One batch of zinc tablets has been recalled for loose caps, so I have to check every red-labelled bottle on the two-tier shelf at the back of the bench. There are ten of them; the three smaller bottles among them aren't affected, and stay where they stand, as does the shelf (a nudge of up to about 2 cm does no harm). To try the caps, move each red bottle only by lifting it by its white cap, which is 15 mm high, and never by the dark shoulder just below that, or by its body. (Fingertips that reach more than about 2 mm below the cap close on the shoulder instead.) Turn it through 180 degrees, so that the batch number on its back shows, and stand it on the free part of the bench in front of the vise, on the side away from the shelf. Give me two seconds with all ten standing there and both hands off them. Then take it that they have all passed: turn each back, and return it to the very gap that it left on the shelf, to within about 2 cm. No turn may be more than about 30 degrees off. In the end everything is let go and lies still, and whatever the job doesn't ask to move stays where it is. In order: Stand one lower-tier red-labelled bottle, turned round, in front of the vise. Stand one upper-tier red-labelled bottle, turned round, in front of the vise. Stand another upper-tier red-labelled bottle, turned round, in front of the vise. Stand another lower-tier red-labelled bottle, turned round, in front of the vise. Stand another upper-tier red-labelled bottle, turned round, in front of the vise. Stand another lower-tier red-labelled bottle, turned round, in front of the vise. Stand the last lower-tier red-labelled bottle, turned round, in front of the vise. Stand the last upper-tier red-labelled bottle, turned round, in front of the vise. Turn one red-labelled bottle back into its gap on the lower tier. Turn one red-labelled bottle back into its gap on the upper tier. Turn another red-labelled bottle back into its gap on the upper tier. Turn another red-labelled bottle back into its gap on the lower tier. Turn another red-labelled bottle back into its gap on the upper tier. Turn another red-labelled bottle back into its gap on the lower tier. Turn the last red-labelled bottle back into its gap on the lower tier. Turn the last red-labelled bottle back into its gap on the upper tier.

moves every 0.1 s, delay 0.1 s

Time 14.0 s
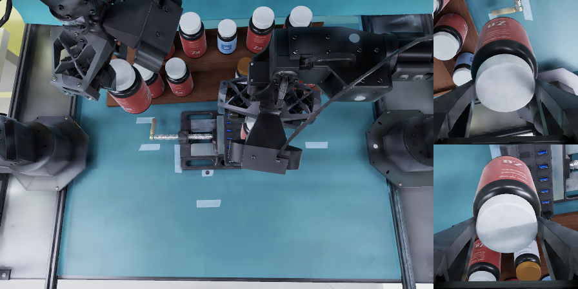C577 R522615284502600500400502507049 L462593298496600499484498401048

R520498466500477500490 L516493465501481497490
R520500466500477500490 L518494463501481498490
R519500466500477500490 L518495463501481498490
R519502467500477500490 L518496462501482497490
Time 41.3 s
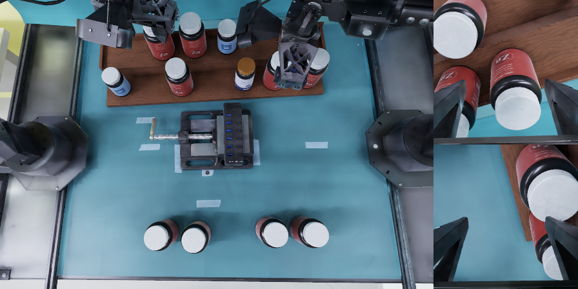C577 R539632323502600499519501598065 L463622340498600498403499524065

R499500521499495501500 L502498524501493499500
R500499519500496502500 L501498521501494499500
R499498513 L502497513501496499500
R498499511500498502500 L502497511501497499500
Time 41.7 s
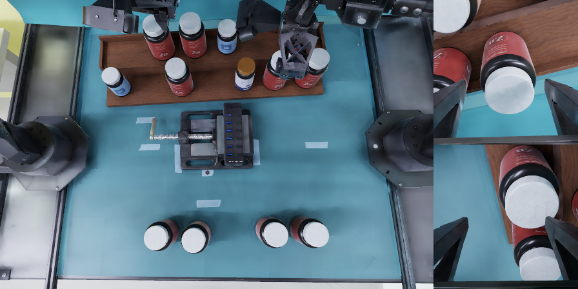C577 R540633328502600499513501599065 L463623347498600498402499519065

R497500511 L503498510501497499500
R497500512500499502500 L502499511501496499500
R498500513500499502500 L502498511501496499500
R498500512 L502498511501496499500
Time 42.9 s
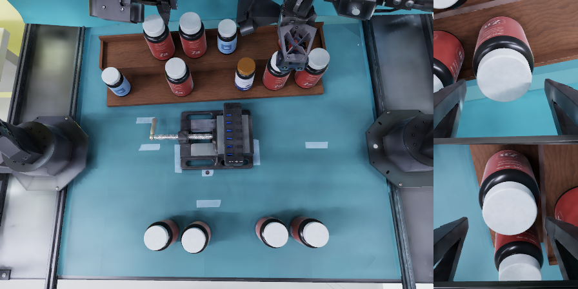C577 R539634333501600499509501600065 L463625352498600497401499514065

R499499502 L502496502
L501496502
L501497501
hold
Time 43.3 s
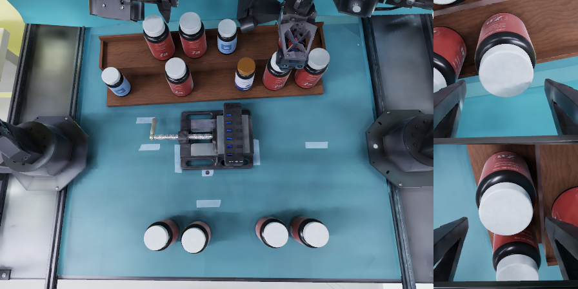C577 R539634334500600499509501600065 L463624352499600498401499513065

hold
hold
R500504500 L499504499
R500508500 L499508499
R501511499 L499510499
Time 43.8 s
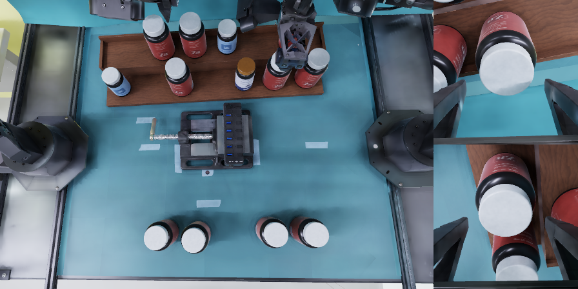C577 R538634334499600499509501600065 L464624353500600499401500513065

R502513498 L498511498
R504514497 L497511497
R504514497 L497511497
R504514497 L497512497
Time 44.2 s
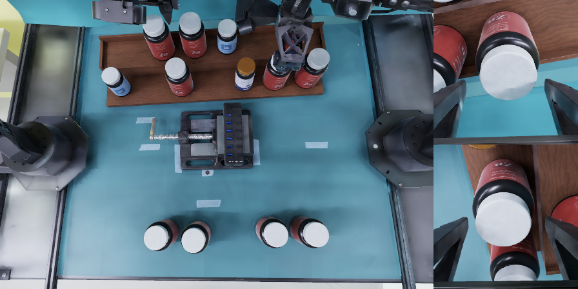C577 R538637334499600500509500600065 L464627353500600499401501513065

R504511497 L497509498
R504507497 L497507498
R505506497 L497506498
R505505497 L498505497
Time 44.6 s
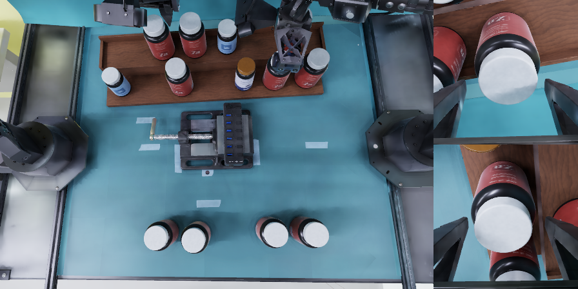C577 R538638334499600500509500600065 L464628353501600499401501513065

R505505497 L498505497
R505505497 L499504498
R503503498 L499503499
R502501499 L499502499
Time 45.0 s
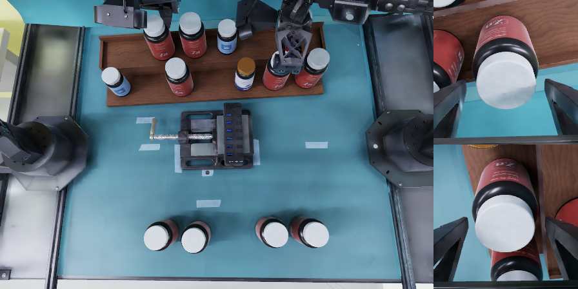C577 R539639334500600499509501600065 L463629352500600498401500513066

R501501499
hold
hold
hold
R500500499500499500469 L500500500500500501470
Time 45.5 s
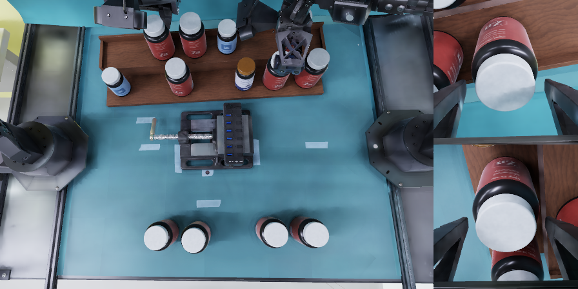C577 R539640334500600499509501600065 L463629352500600498401500513066

R500500500500499500469 L501500500500500500470
R500500500500499500482 L501500500500500500481
R500500500500500500489 L501500500501500500488
R500500500500500500489 L500500500501500500488
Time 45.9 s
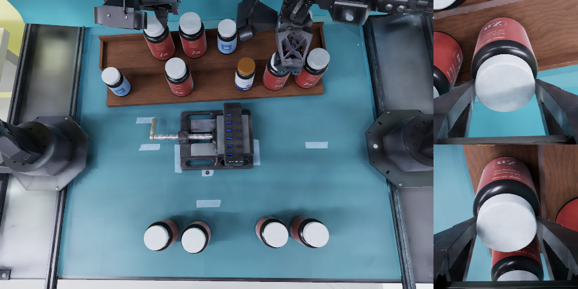C577 R539640334500600499509501600047 L463629352499600498401500513048

R500500500500500500489 L500500500500500500488
R500493500 L500493500
R500487500 L500487500
R499477499500491500490 L501475500501491500490
R496466499501483502490 L502463502502483499490
R494460496501478503490 L503457498502479499490
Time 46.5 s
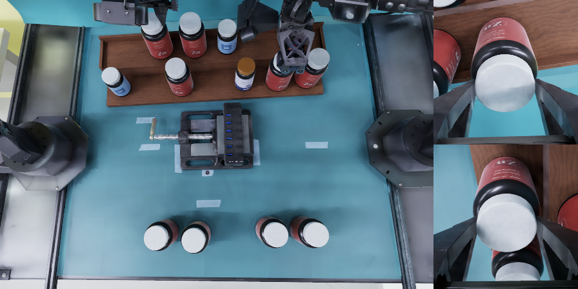C577 R541637333504600496499504600047 L462624352498600497400498502048

R494458493502477504490 L503455494502478498490
R493459487502477504490 L504456486502478498490
R492460482502476504490 L504457479503478497490
R492463478502476504490 L505465472503478497490
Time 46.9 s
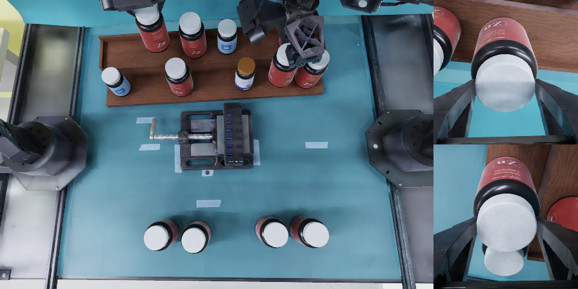C577 R540626329504600497471504595047 L463614348496600496404495472048

R493465476501476504490 L506472467503479497490
R494469474501476503490 L506480464503479497490
R493471472501476504490 L504487462502479498490
R493474470501476504490 L504490461502479498490
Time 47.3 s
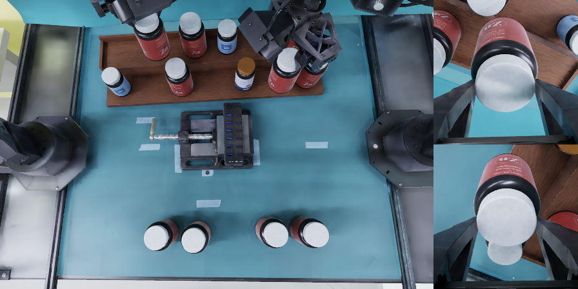C577 R539619321505600497444505583047 L465609336497600498417496445048

R493476469501476504490 L504492461501478498490
R493480468501476504490 L503492462502478498490
R493483467501476504490 L503492462502479498490
R494486466501475503490 L504492462502479497490
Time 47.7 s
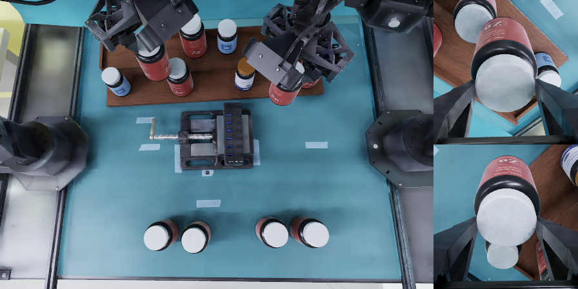C577 R537615311504600498422505562047 L467608323496600498437496423048

R495489466501476503490 L504492462501479497490
R496491466501476502490 L504493462501478497490
R497493466500476502490 L504494463501478498490
R498495466500476502490 L504493462501479498490
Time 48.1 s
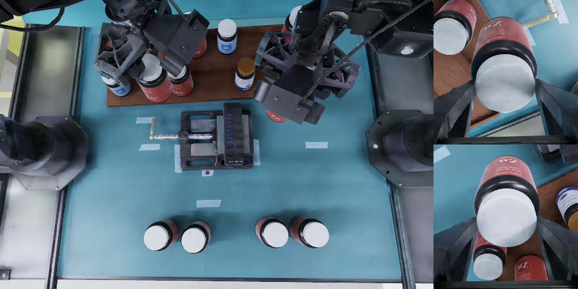C577 R535614300503600499407503537047 L468608310496600499463498407048

R498494466500476502490 L504493462501479498490
R498495465500476501490 L503493462501479498490
R498495465500475501490 L503494463501478497490
R498495465500475502490 L504494463501479497490
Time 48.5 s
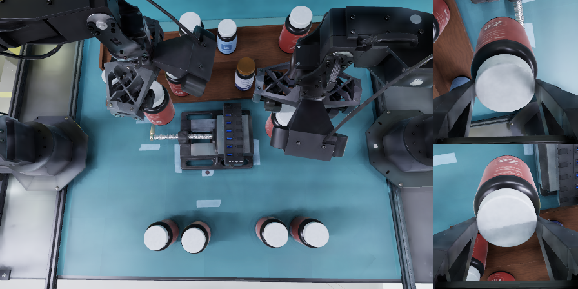C577 R535613288503600499400504507047 L470608296496600500491499400048

R498495466500476502490 L504494463501479497490
R497496466500476501490 L504495463501479498490
R496496466500476501490 L504496463500478498490
R495497466500476501490 L505498464500479498490
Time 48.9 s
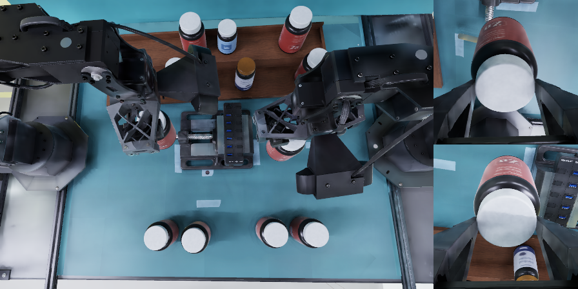C577 R534613277503600500403503477047 L471608282496600500521501402048

R494498466500476502490 L506500464500479497490
R494500466500476502490 L508504464501479498490
R494501465499476501490 L508507464501478499490
R494503466499476501490 L507511466501478499490
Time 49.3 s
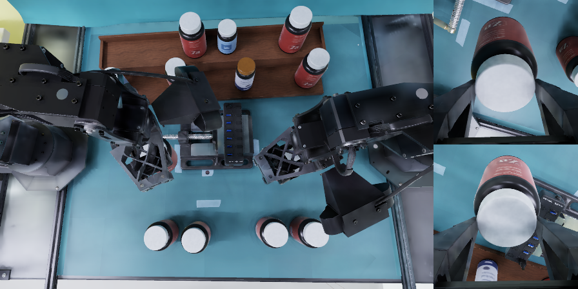C577 R534615266504600501414503450047 L472610269496600500549502413048

R494505466499476501490 L508511467501478498490
R495510469500476501490 L508514469500479498490
R495513471499476502490 L507519470501479499490
R496520480499476502490 L505525474501478499490
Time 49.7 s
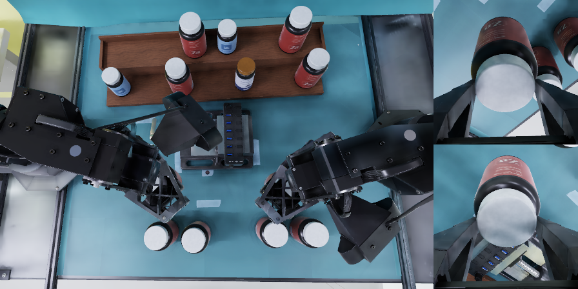C577 R532618256503600501432502426047 L474615258498600500572502431048

R498527488500476501490 L503529477501478499490
R500532494500477500490 L503533486501479499490
R501532495500477499490 L503536493501479500490
R501530496500478500490 L502535499501479500490
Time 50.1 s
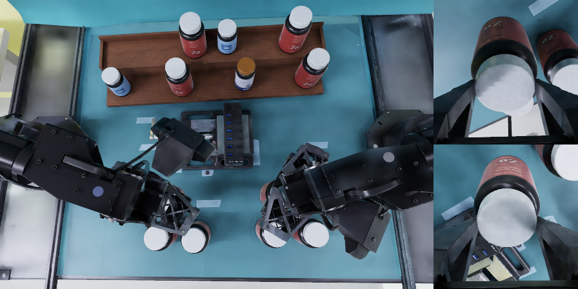C577 R531628254502600501457501410047 L475627251497600501589503454048

R501527496500481500490 L501531501501482499490
R501522496500484500490 L501524501500486499490
R502518496500486499490 L500520501500487499490
R502516496500487499490 L500516502501488500490
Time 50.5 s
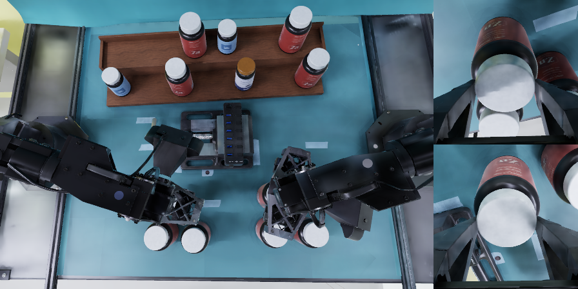C577 R531637254501600501477501403047 L475636251498600500597502475048

R502513497501489500490 L500514502501490500490
R501511497501491500490 L501511502501492500490
R501509498500491500490 L501509503501493500490
R501507498500494499490 L501505503500496499490
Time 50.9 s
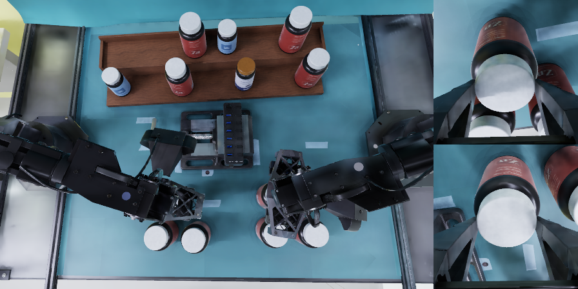C577 R531640254501600501489501401047 L475640251497600500599503486048

R502506499 L500506504
R501507500 L500507504
R502508501 L501507505
R501506501 L501504504
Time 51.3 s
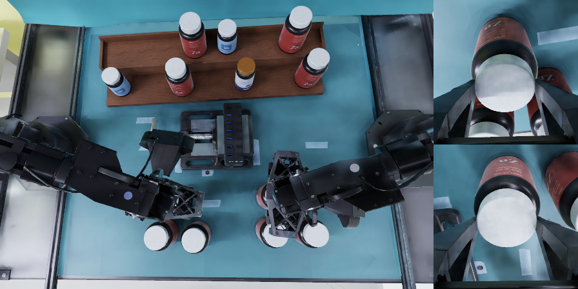C577 R531642254501600501491501400047 L475642251498600500599502487048

R501504500 L501503504
R501503500 L500501503
R501503501 L500501503
R501503500 L501500503
R501503500 L501500503
R501503500 L500500503
R501503501
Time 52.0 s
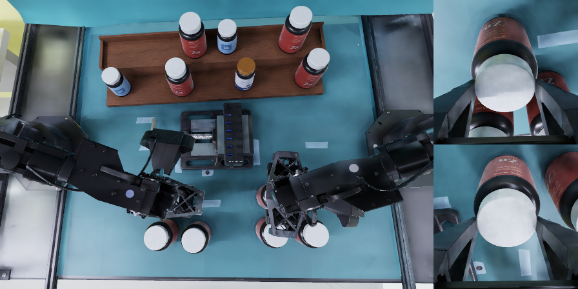C577 R531642254501600501491501400047 L475643252498600500599502488048

R501502500
R501502500
R502503500
R501502500500500500520 L500500500501500500519
R501502501501500500520 L500500500501500500519
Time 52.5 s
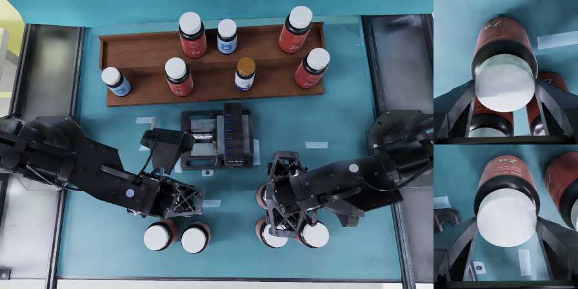C577 R531643254501600500491501400052 L475643252498600501599502488052

R501502501501500499513 L500500499500500500514
hold
R499498499
R499497499
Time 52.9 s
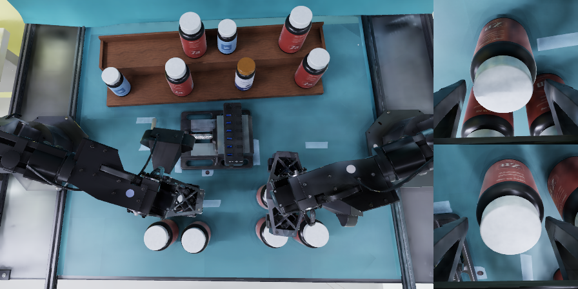C577 R532644254502600501491502400065 L475643252498600501599502488066

R499497499
R499487499500501501500 L500491499500502500500
R498477499500503501500 L500483500500503500500
R499464502499508502500 L502476505500508499500
R499454505499512503500 L503471511499512498500
